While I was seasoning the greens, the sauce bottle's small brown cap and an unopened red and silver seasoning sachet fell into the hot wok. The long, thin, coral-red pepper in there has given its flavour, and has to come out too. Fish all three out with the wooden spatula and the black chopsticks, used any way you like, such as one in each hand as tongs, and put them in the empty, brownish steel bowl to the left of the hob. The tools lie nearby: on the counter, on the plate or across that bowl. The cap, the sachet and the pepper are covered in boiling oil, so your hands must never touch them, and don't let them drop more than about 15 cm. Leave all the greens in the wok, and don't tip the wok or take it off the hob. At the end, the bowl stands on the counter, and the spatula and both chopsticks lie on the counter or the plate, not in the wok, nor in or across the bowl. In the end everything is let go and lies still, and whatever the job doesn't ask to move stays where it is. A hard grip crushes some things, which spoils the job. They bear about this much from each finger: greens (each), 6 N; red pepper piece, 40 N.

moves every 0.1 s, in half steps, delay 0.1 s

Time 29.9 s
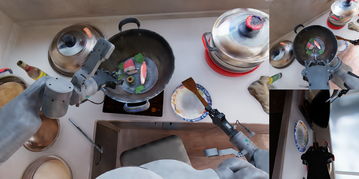C571 R550692299444507583501400508007e580654173 L464649317535576554582504442007e384597227

R471426619520510525495e540580571
R467418624516508529495e540582585
R460410622513506532495e539580598
R454406620508504532495e536574612
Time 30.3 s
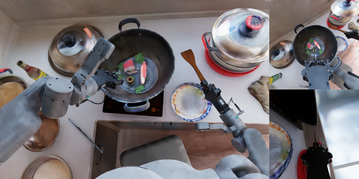C571 R545676323452487587522402497007e588669189 L464649317535576554582504442007e384597227

R449406614502500532495e535564622
R440402606498494531495e532550634
R431404598493490527495e531536641
R424410585488488521495e528518644
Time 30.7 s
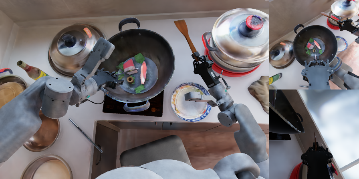C571 R534659345455480587544410502007e594678213 L464649317535576554582504442007e384597227

R418416571481484517495e525502641
R415422554478480512495e524484637
R416428538477480506495e521468628
R421438524476480499495e521454617
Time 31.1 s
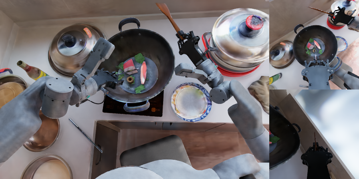C571 R518646357446491584552418524007e599677239 L464649317535576554582504442007e384597227

R432450510473482493495e519444604
R448458500473484491495e520436589
R459466488471486489495e518430573
R473474482473490488495e518430559
